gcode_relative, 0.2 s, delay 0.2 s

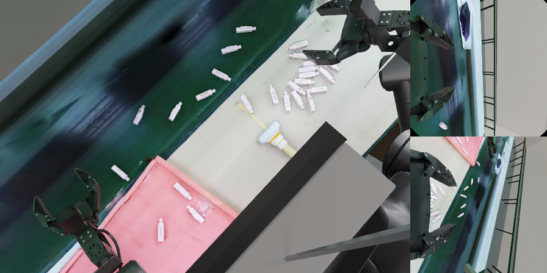R 372 -436 241, 74 31 -60, 40 -91 2, 108. L 587 218 105, 95 -16 -27, -17 -99 1, 108. Camera 160 135 1331, 18 -19 -96, -73 -69 0

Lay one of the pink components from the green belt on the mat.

T1 G91 G1 X17.2 Y15.7 Z-11.4 A1.1 B0.1 C2.5 S108.0
